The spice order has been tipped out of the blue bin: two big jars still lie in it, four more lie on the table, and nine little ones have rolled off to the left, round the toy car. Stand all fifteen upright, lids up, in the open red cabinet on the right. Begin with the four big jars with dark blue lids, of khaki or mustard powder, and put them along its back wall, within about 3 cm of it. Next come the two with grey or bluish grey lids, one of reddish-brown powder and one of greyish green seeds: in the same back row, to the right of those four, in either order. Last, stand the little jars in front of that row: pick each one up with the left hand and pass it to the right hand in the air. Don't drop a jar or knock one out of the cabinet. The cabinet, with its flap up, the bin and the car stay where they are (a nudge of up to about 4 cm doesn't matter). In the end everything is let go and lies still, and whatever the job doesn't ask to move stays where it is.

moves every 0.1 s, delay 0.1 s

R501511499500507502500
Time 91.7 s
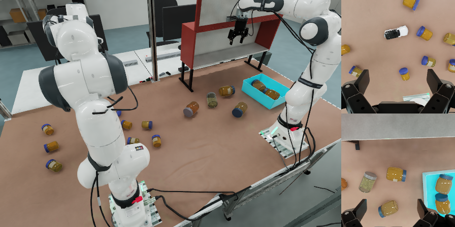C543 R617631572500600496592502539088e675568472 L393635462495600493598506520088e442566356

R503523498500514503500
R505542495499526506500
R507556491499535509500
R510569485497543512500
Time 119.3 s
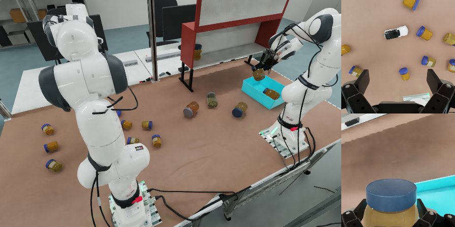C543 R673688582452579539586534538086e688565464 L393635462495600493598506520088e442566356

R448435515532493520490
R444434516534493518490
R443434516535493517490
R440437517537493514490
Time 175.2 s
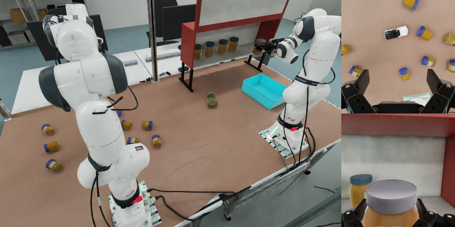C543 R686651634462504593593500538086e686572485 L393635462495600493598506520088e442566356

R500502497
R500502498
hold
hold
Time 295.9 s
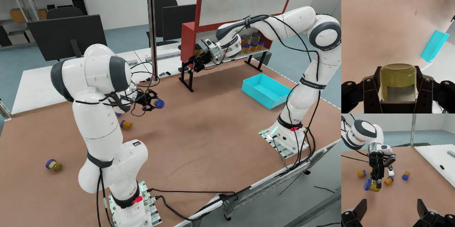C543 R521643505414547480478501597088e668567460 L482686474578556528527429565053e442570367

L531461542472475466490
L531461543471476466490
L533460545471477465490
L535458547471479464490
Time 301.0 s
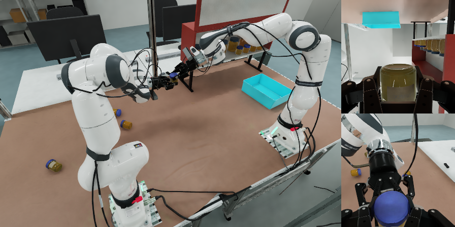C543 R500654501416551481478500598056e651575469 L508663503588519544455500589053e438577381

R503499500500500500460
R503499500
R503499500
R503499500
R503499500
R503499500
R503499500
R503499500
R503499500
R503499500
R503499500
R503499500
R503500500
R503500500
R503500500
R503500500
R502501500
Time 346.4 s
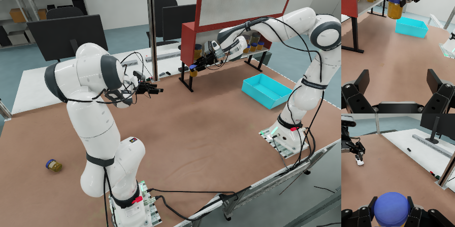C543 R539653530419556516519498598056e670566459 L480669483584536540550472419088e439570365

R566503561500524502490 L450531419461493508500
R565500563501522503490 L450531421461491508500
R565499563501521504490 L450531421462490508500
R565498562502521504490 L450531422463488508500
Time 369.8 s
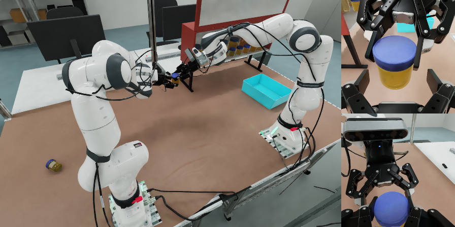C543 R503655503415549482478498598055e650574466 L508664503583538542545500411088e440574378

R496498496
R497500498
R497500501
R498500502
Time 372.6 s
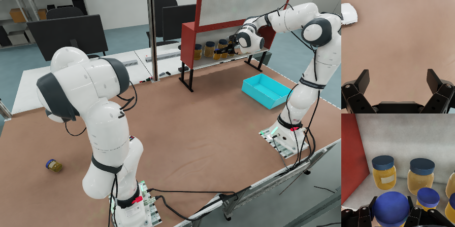C543 R586651597442543569577503563055e670569472 L403687430549585521583447518088e445565348

R462529550498501494490 L423526447476477506500
R477523534498501494490 L420526449477477507500
R491515522499501495490 L417526450477476507500
R500507512500501496490 L415525452478476508500
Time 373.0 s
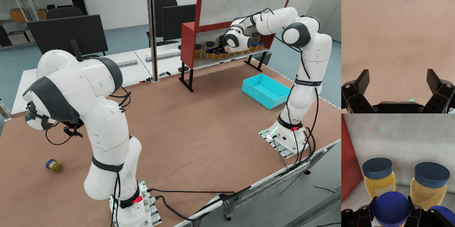C543 R576657607443545568578503563055e660575482 L384692413539591513578460548088e441565348

R505503506500501496490 L414525452479476509500
R506503504500500496490 L414528452480476509500
R506504503500500496490 L414532452481475510500
R504505502500500497490 L421540456483478509500
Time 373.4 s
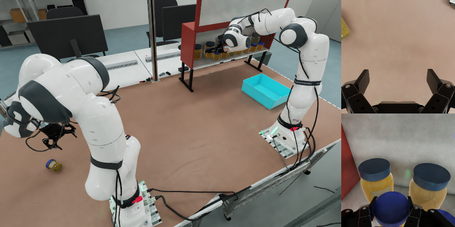C543 R577657609444546569578501562055e658577484 L358698395525597502560483578088e431567349

R502505501 L427547461485481509500
R499504500 L445551473489487506500
R498503500 L460553484492493504500
R498503501 L475540494494498501500
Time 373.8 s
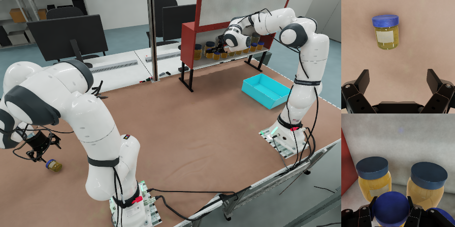C543 R577658609445547569578501562055e658577484 L342709384518598496543496590088e420571351

R499502501 L483527498495501500500
L487515500496503500500
L487508501497504501500
L489506500497504501500
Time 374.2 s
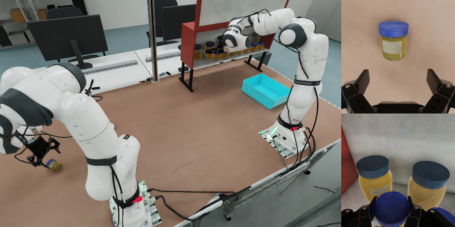C543 R577659610445547569578500562055e658577484 L340714384518598495541497591088e414573352

L490507500497504501500
L492508501498503500500
L495508502
L497507502
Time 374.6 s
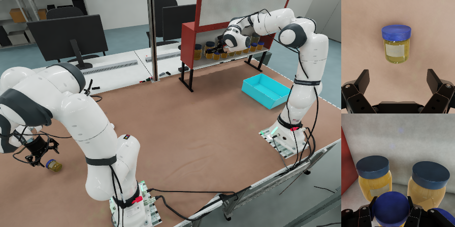C543 R577658610445547569578500562055e658577484 L338714383517598492543500590088e413574353

L499504501
hold
L500498499
L500497498
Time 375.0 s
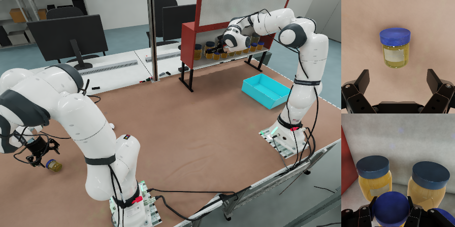C543 R577658610445547569578500563055e658577484 L337716384518598492544500590088e411575354

L501497498
L502497499
L502497500
L502497500
L502497500
L502497499
L502498499
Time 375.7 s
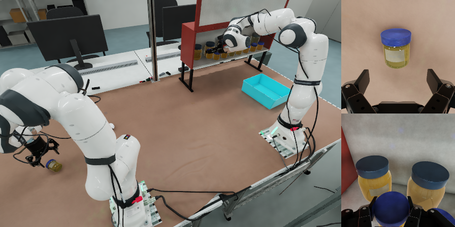C543 R577658610445547569578500562055e658577485 L337716384517598492544500590088e411575354

L503499499
L503500499
L504500499
L504501499
L503500499
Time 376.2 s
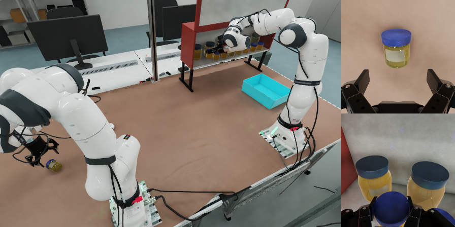C543 R577658610445547569578500562055e658577485 L337715384517598492544500590088e412575353

L502500499
hold
hold
hold
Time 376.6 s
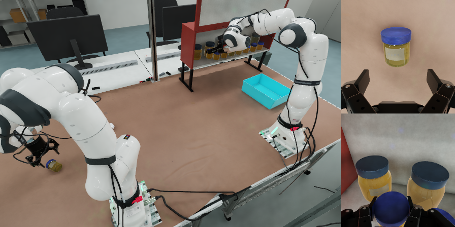C543 R577658610445547569578500562055e658577484 L337715383517598492544500590088e412575353

hold
R500504499 L500512500
R500508499 L500523501
R500513499 L499537501
R499516500 L497548502
R498517500 L496550502
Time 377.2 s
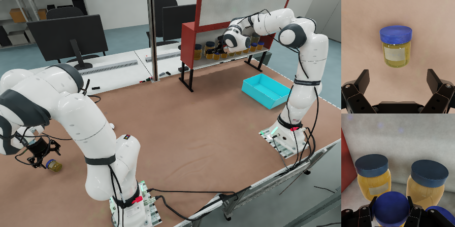C543 R578660609446547569579500562055e657577484 L339720383517598492544500590088e410576354

R498517501 L495547503
R497516502 L494535503
R497515502 L492524503
R497511502e490504498 L491513503
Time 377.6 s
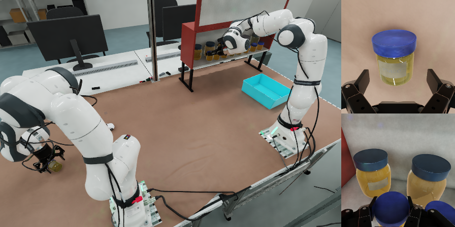C543 R578663609446547569579500562055e656578485 L340730383518598492544499590088e405579356

R497508501e490503497 L490508504
R497506500 L489506504
R496505499 L490506504
R496505500 L490506504
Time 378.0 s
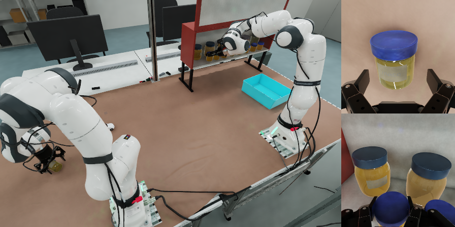C543 R578664609446547570578498562055e655578484 L340731383518598492544499590088e404580357

R498505501 L490506504
R499505501499499501516 L491506503499500501460
R499504500499499500516 L493507502499500500460
R501500496499499500516 L496506501499500500460
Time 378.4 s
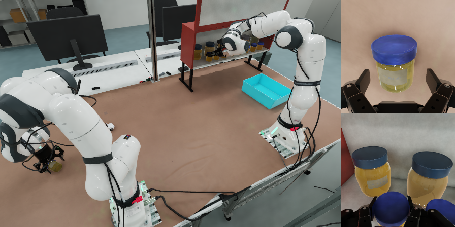C543 R577665610445547569578500562056e654578484 L338732383517598492544500590078e403581357

R504496493500499499512 L498503500500500500460
R511491484 L500499500500500500460
R519485475 L501498499500499500460
R516478456500496499518 L502488499500499500460
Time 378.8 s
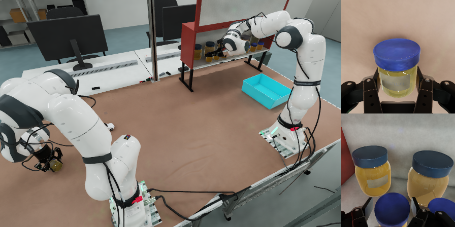C543 R578665609445547569578501562070e656577482 L337733384517598492545500590053e402582357

R511472440499492498518 L502477499500499500460
R491472422499485497518 L510462504501502499490
R473475410499480497500 L520448509503505497490
R459480404499476497500 L545442523507513494490
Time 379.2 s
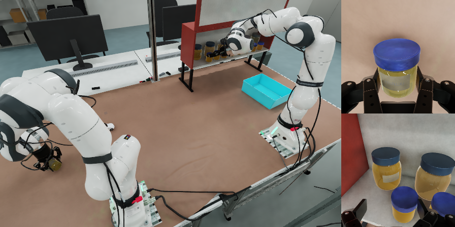C543 R577659596440548564573500569088e662572476 L336730384517598492545500589053e404581357

R453485403499474497500 L567442536512520492490
R453487405499473498500 L586448544517524490490
R455488407499472499500 L597455545519526490490
R459486409500470501500 L599459542520527490490
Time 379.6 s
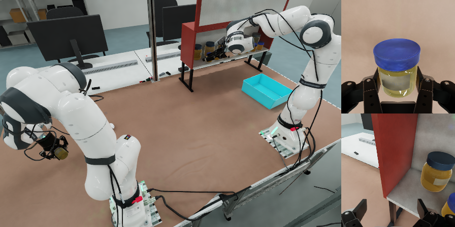C543 R560655569426551544552500586088e668568467 L350717397523597498559487579053e414574355

R462484410500469502500 L598461540520528491490
R465480411501469502500 L595462540521528492490
R467476411501469502500 L593462541522527492490
R466472411502469501500 L591463542523527493490
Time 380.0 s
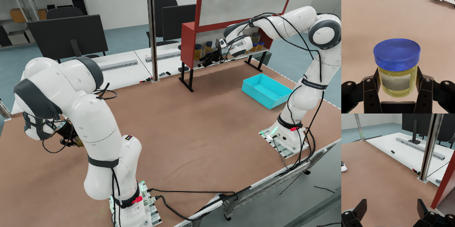C543 R545653542415550516520502598088e671566462 L376709412535593509576466556053e428569354

R465470412502470501500 L590463542524527493490
R462473422502474502500 L589464543526527493490
R458476432503478503500 L588464544527526493490
R457482453503486503500 L586465545529526493490
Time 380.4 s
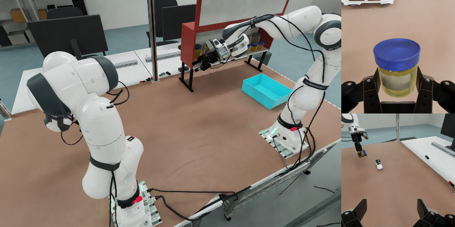C543 R532646512414549486485503599088e673566459 L404699431548585521583448520053e438566352

R457489470503491503500 L584465545530525492490
R467495488502496502500 L583465546532524492490
R477499500 L582466547533523493490
R485499507 L581466548534522494490
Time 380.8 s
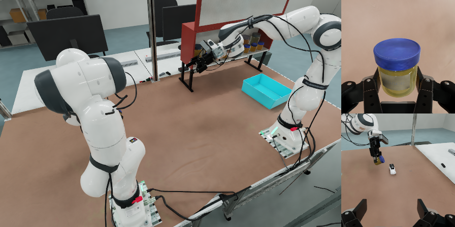C543 R524644503414548479478502597088e670566459 L425692445560575529580441487053e442566353

R490496509 L580466550534521494490
R492494508 L579466552535520494490
R494494507 L578467555535519494490
R496496505 L576469558536518494490
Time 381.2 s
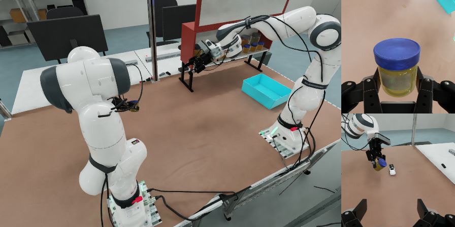C543 R521643504414547479478502597088e668567460 L452683462572558538568448449053e444566356

R498500503 L576470561536517494490
R499502502 L575471563536515495490
R500502501 L574471564536513495490
L573471564535511495490
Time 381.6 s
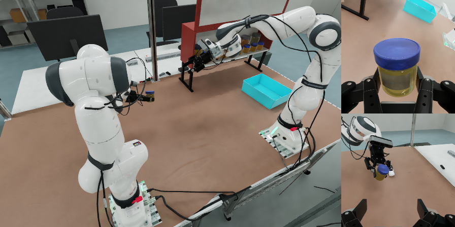C543 R521643505414547480478501598088e668567460 L476675478582541541555467423053e442569364

L573471564534509496490
L568472560530506497490
L563473556526504497490
L551475546519502498490
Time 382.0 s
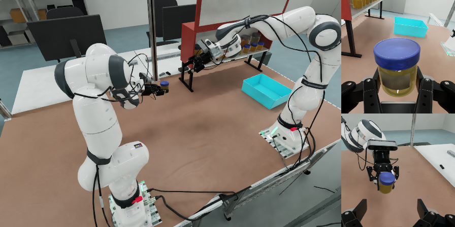C543 R521643505414547480478500598088e667567460 L498669494587526542546490412053e440573375

L541476538514500498490
L524481526510498499490
L511484517507498499490
L503487509505497500490
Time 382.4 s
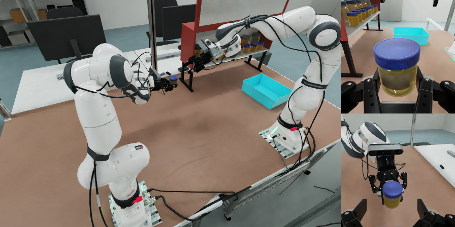C543 R521643505414547480478500598088e667567460 L508666502588521542544496410053e440577381

L500488506505497500490
L500489505505498500490
L500488504504498499490
L501490503503498499490
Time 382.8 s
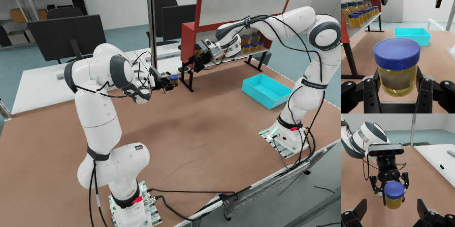C543 R521643505414547480478500598088e667567460 L508665503588520543545498410053e440577382

L500492501
L499494500
L498496499
L497497498
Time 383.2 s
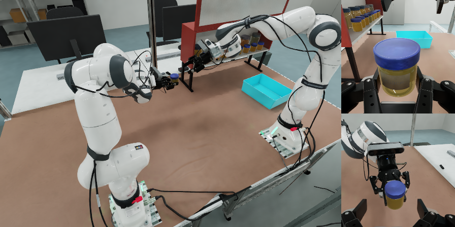C543 R520643505414547480478500598088e667567460 L509663504587519545546499411053e440577382

L498499498
L499500497
L500501497
L501501496
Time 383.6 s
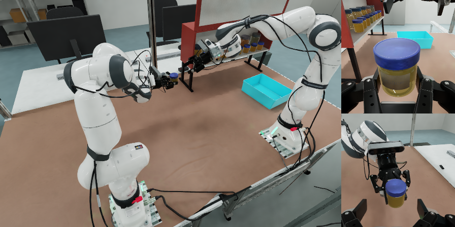C543 R520643505414547480478500598088e667567460 L508663504587519545546500411053e440577381

L501502496
L500502496
L500501497
hold
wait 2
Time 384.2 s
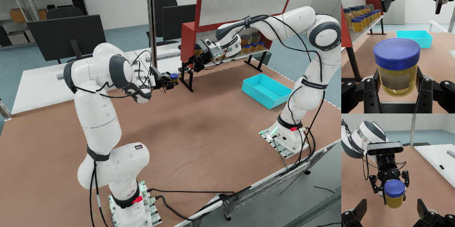C543 R520643505414547480478500598088e667567460 L508663503587519545546500411053e440576381

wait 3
R492509498500500499500
R483519496500500498500
R468528493499500497500
R455536492499500496500
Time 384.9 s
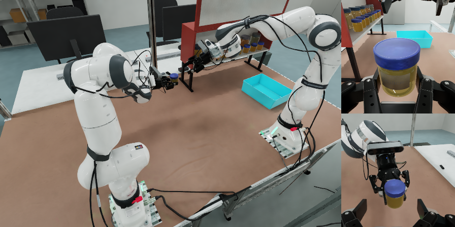C543 R519645504414547480478501598088e665568461 L508663503587519545546500411053e440576381

R447534493499500496500
R444529495499500497500
R452520498
R461512500
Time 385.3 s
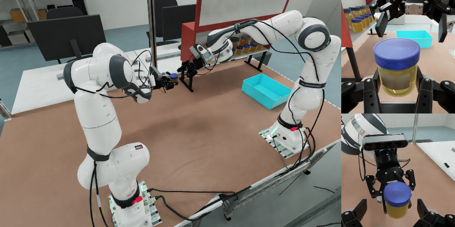C543 R507652500416550479476501597088e656571464 L508663503587519545546500411053e440576381

R474507502
R483504502
R490504502
R493505502
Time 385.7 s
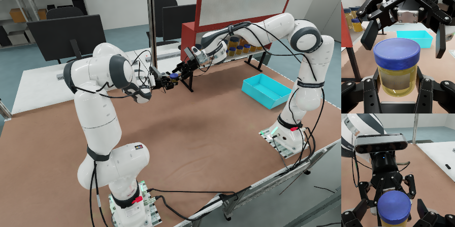C543 R502653500415549479477501597088e651574465 L508663503587519545546500411053e440576381

R494506502
R494506501499501498500
R495506501499501498460
R497506501500500498460
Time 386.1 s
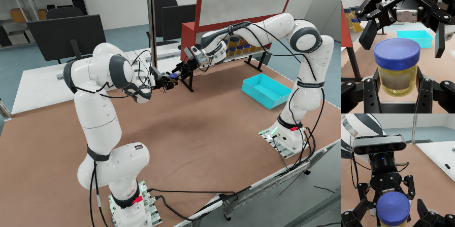C543 R501653501415549480478502598088e650574465 L508663503587519545546500411053e440576381

R499504501500500498460
R502502501501500499460
R503501500501499499460
R504500500501499499460
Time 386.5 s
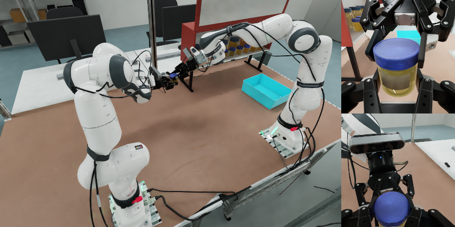C543 R500654501415550480479503598056e649575466 L508663503587519545546499411053e440576381

R504500500501499499460
R504500500
R504500500
R504500500
R504500500
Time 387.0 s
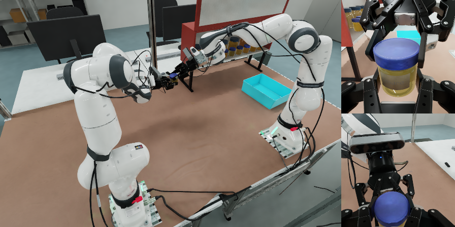C543 R500654501416550480479503598056e649575466 L508663503587519545546499411053e440576381

R504500500
R504500500
R504500500
R504500500
